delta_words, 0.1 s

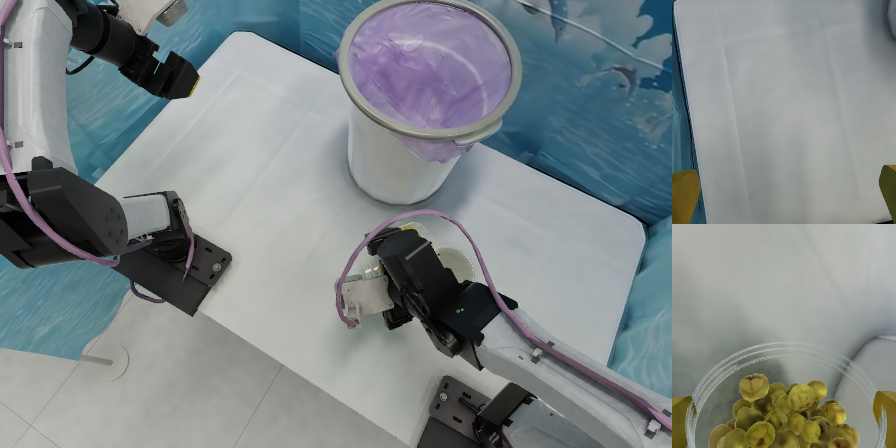R 82 673 207, -31 81 51, -24 -58 78, 93. L -254 499 480, 34 85 40, 78 -1 -63, 94. Camera 758, 1 92 40, 100 -1 0

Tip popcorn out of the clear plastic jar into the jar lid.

R left 8 up 15 away 21 tipaway 10 cw 2 tipright 4 close 11 L right 0 open 1
